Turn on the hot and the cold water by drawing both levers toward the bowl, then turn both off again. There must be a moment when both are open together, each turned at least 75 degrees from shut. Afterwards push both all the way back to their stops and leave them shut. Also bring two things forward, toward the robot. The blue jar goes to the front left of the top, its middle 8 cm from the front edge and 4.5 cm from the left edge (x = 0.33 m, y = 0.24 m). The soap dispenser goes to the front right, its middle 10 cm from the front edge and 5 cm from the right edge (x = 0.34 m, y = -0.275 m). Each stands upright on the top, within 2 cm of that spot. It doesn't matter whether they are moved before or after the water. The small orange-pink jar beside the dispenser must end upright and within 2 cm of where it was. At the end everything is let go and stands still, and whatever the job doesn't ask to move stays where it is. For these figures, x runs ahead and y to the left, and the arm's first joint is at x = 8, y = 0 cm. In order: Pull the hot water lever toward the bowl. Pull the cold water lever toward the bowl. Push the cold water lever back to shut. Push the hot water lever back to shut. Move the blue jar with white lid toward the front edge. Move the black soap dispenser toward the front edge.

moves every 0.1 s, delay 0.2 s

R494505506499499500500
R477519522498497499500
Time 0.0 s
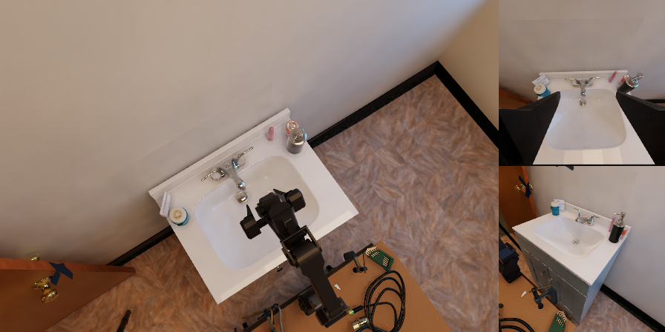C574 R502789305458562566584500554087

R456541539496495497500
R439563550494493495500
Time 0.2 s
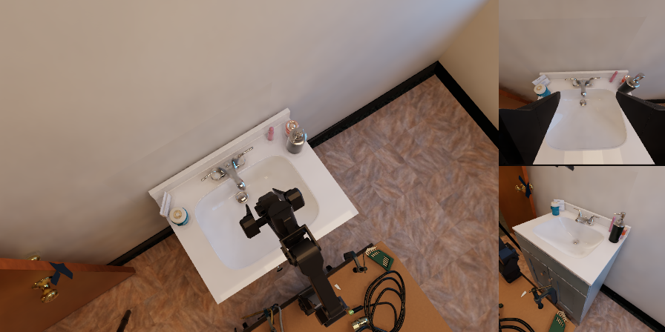C574 R499792308457563564583500555087

R431580550493493494500
R431590542493493494500
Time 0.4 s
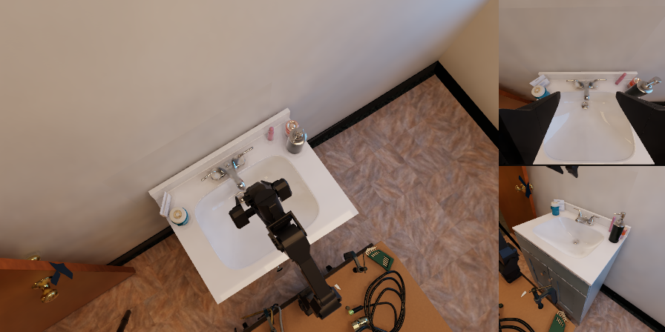C574 R487804318456567560581500559087

R438590529493493495500
R453576518495494496500
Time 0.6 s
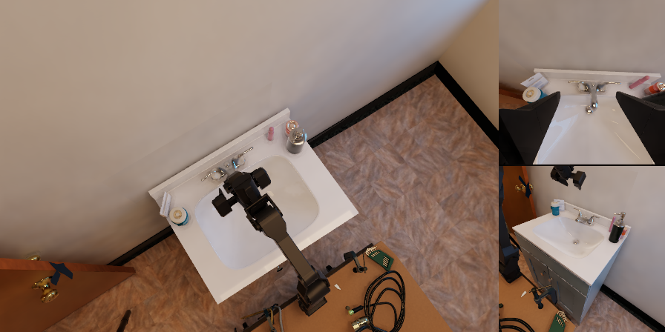C574 R472823326456572554577499563087

R472549509497496498500
R489520503
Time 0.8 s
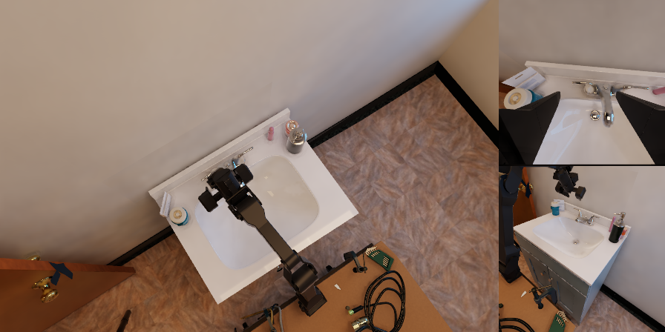C574 R462840329457576549574500567087

R498502501
hold
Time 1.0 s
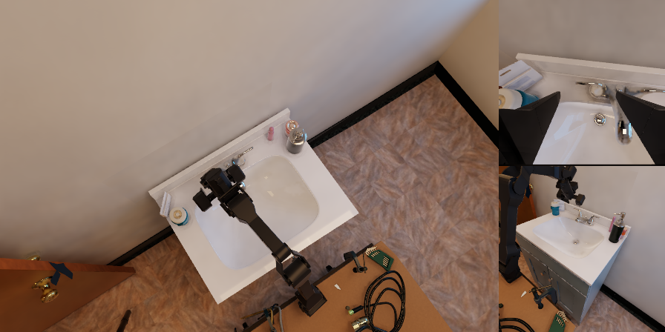C574 R460845330457577547574500568087

hold
hold
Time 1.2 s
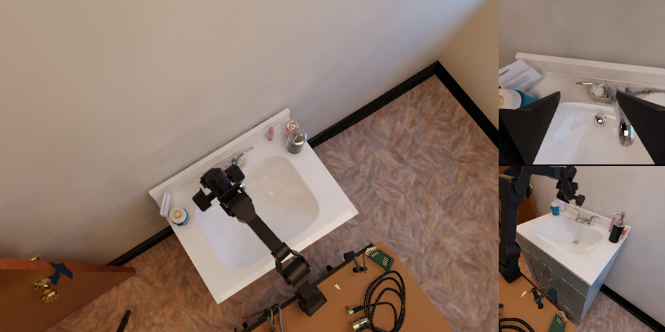C574 R460845330457577547574500568087

hold
R496500504500500500460
R491503507500499499460
R489505508500499499460
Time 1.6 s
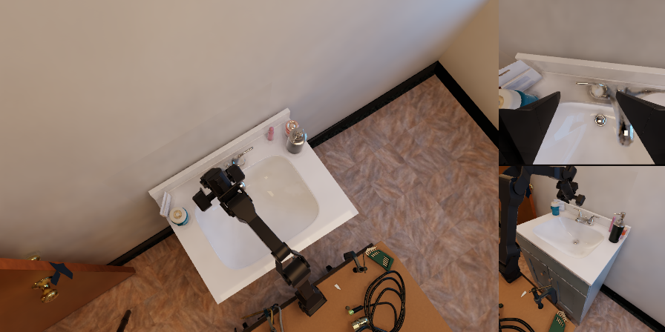C574 R459845330456577547574500568072

R489505508500499500460
R489504509500500500471
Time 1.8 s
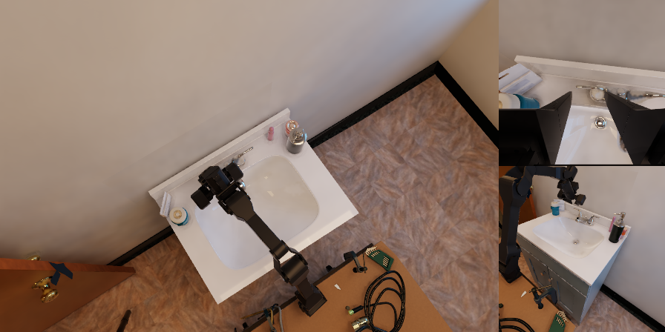C574 R457846332457577547573500568029

R489504509500500500484
R490505509
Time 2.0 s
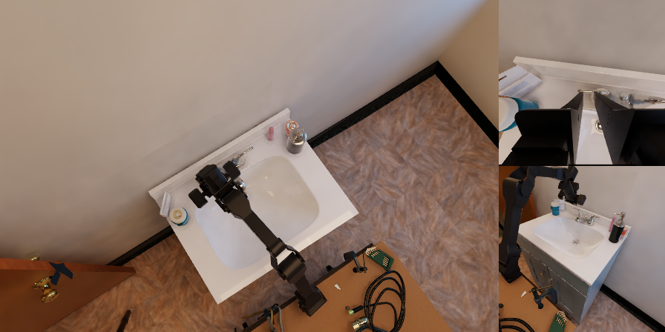C574 R455847334456577547573500569000

R490507509
R490508509
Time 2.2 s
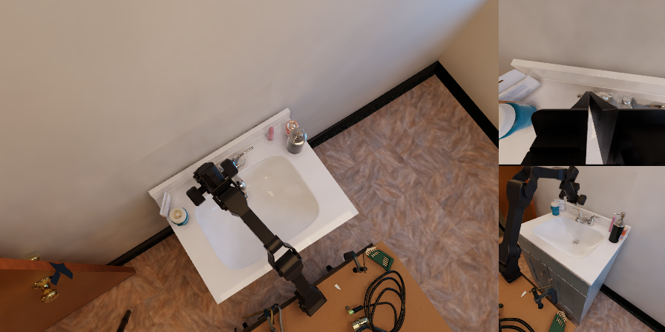C574 R453848335456577547573499569000

R491508508
R493510507
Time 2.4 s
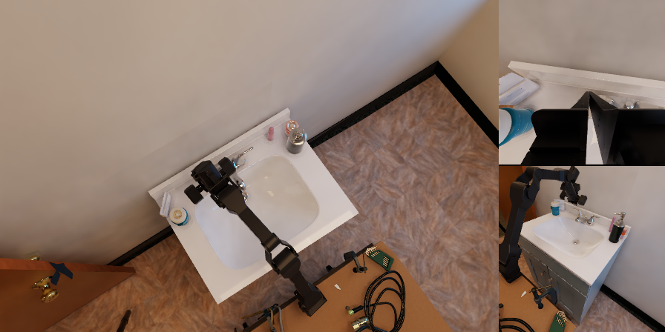C574 R451849337456577547572499569000

R495512507
R496513505
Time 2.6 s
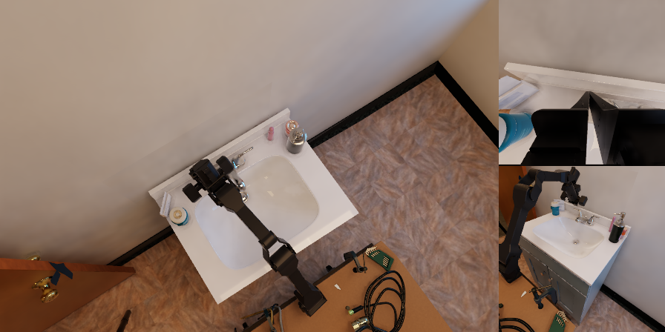C574 R449851338456577547573499569000

R498514503
R502511496
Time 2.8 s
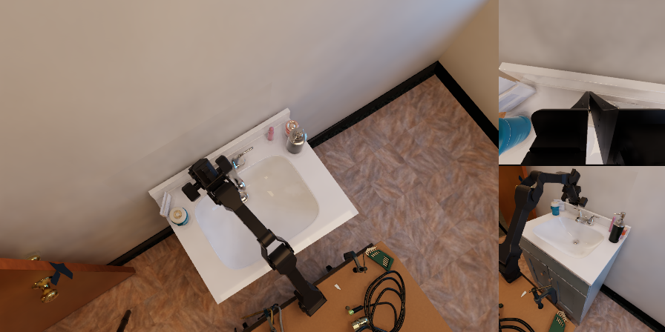C574 R448853339456577547573499569000

R506506492
R509502489
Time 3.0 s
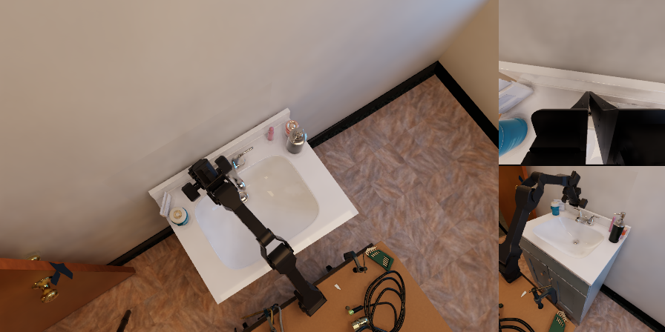C574 R449856339456577547573499569000

R509502488
R511502490
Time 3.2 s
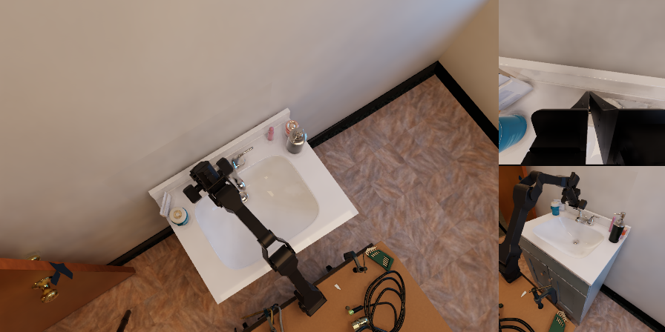C574 R450856337456577547573499569000

R512502491
R514502494
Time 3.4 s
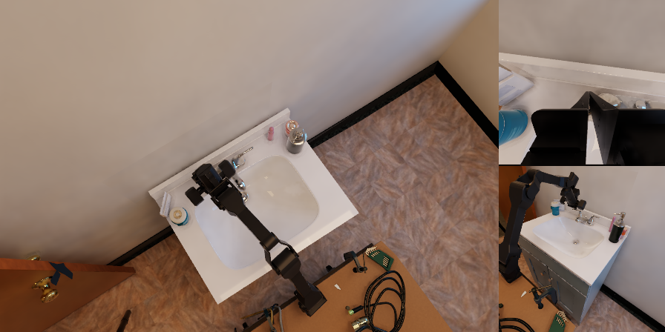C574 R452856335456576547573499569000

R514502494499501500500
R514503496499502500500
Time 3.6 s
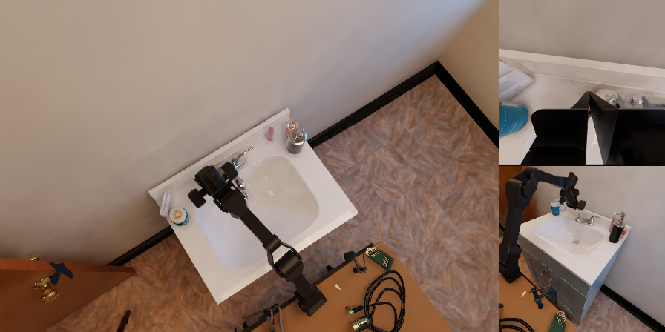C574 R455855334456576548573499568000

R514503498
R509503499500501499500
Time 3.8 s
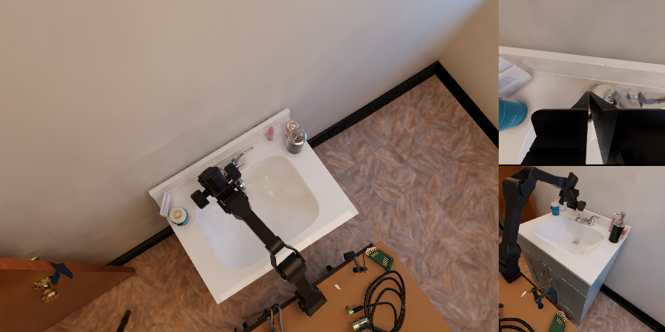C574 R458855333457576548574499568000

R509502501500502499500
R509502501
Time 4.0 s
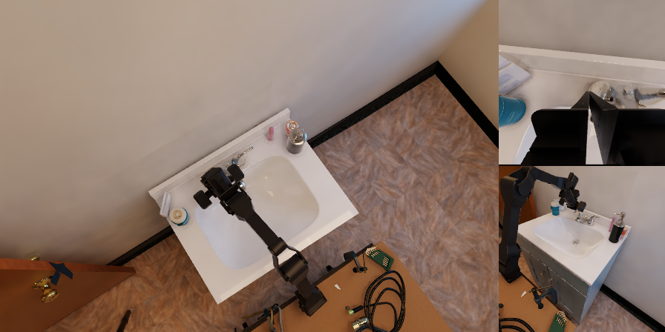C574 R460855334457576548574500567000

R510502502499502500500
R510498499
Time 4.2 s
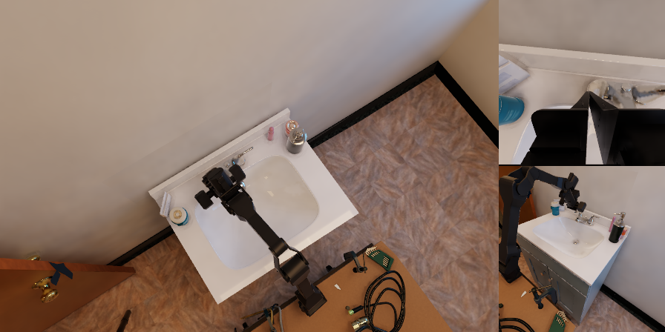C574 R461855333457576549575500566000

R509495495
R509492493
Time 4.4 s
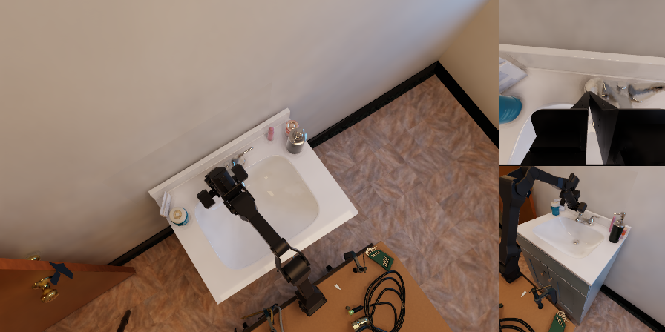C574 R463855334458577549576500566000

R509491493
R509490493500501500500
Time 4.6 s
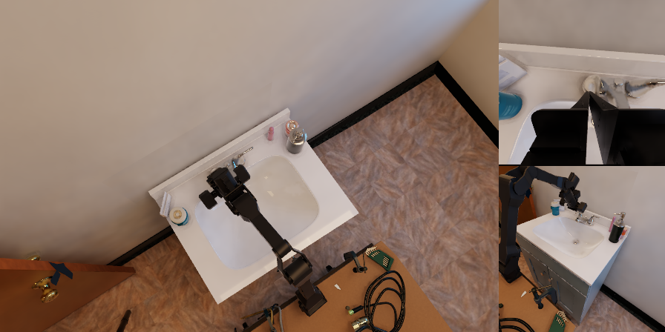C574 R465854333458577549576500565000

R509491493
R505495496
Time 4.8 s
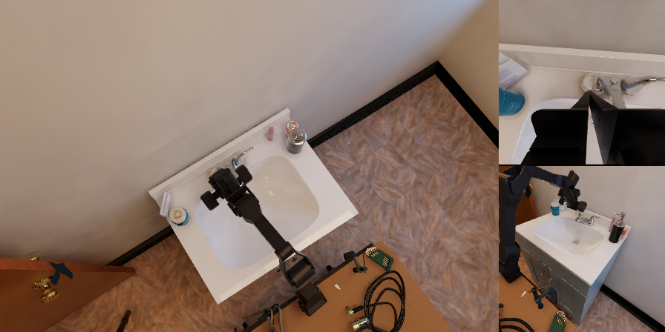C574 R467852331458577549576500565000

R502500499
R500501500
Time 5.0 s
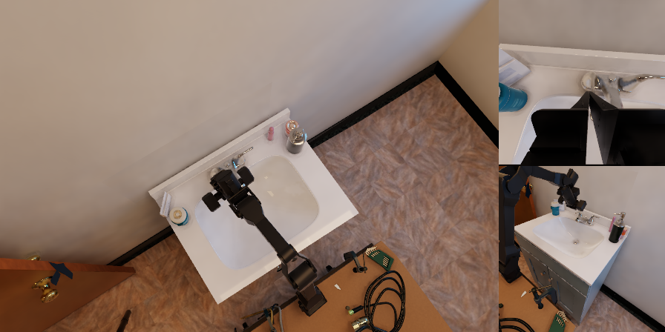C574 R468850330458577549576500565000

hold
hold
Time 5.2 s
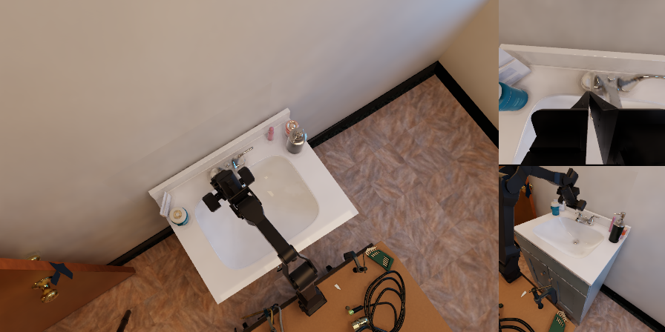C574 R468850330459577549576500565000

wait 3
R502500505500502500500
R508497519500504500500
R517497537500508500500
R528496552500511500500
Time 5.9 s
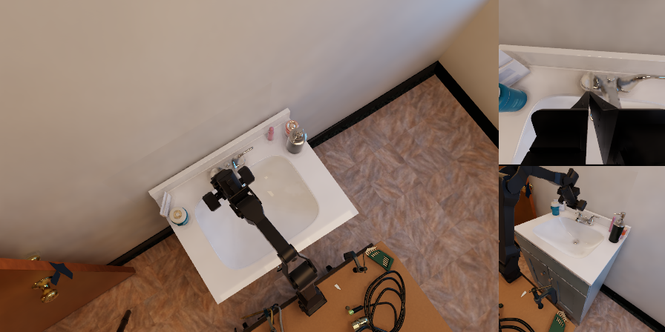C574 R469850333460577550578500563000

R535497557500513500500
R540499557500513500500
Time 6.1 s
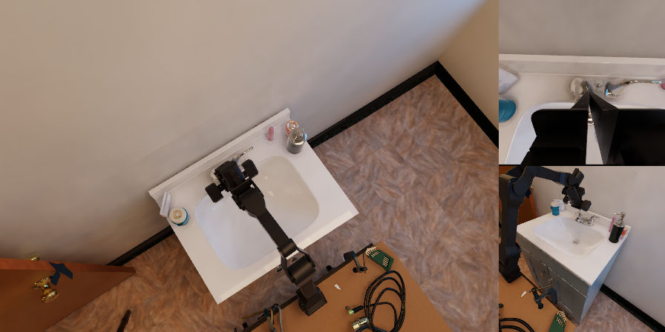C574 R474849343463577553582500557000

R540500551500512500500
R535502539500509500500
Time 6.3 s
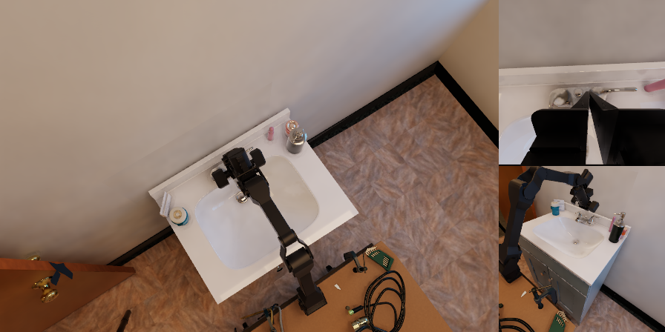C574 R481849356469577556587500549000

R523500523500506500500
R509500509
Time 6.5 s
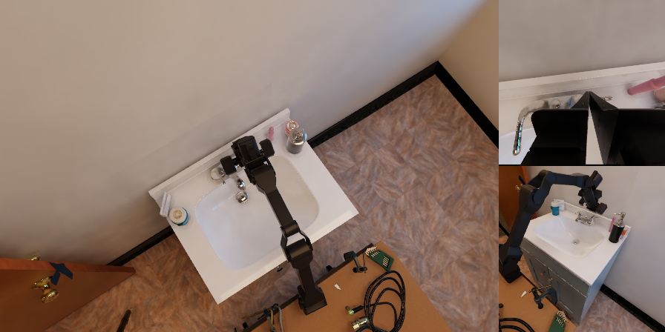C574 R489849365473577558590500543000

R501501501
R500500500
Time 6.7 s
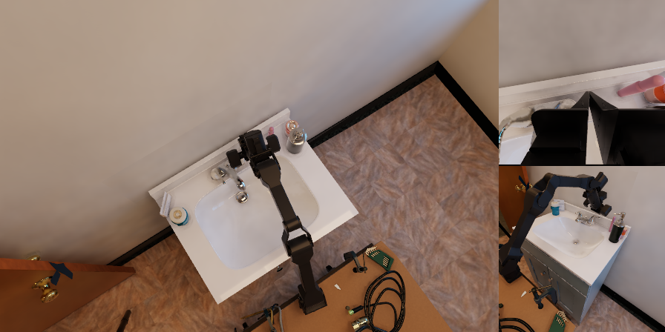C574 R491850367474577558591500541000

hold
hold
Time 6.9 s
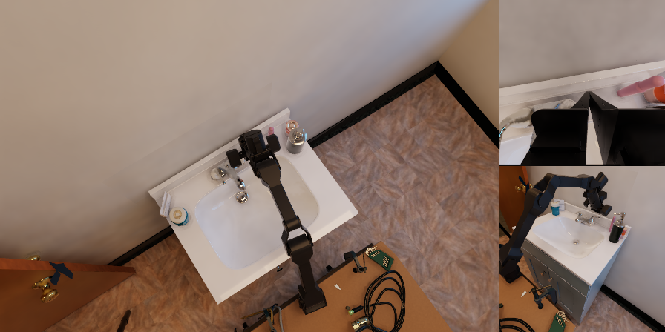C574 R491850367474577558591500541000

hold
R497505503
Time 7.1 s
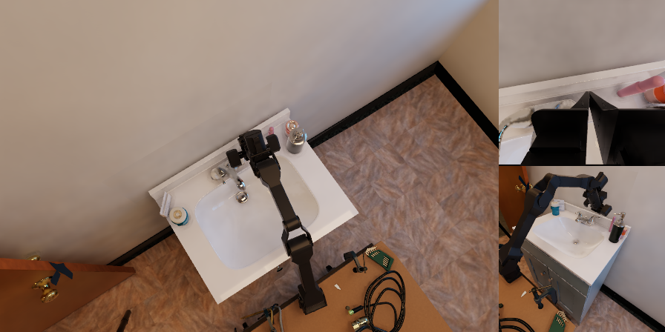C574 R491850367474577558591500541000

R496509506
R496512507
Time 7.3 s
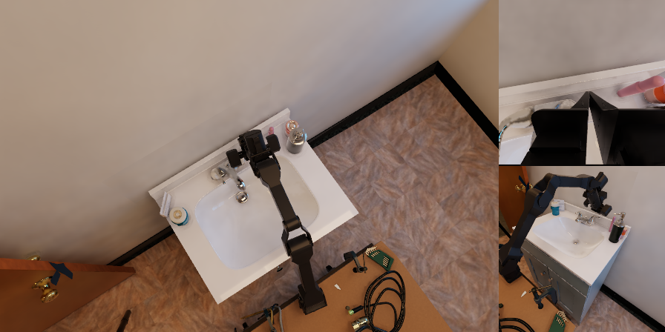C574 R491850367474577558591500541000

R496511507
R499511502
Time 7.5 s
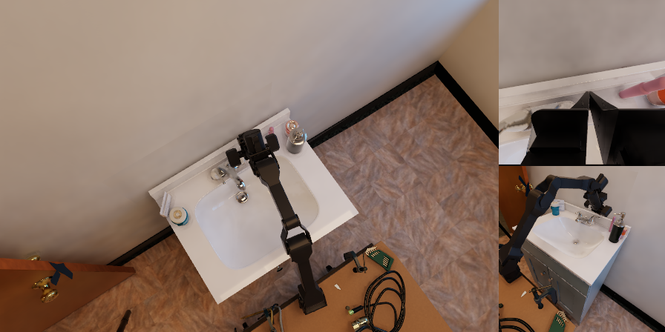C574 R490853369474577558591500541000

R502511498
R506506493
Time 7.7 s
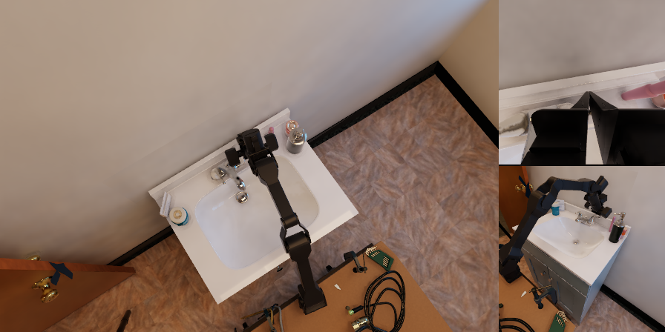C574 R490855369474577558591500541000

R508502490
R507503487
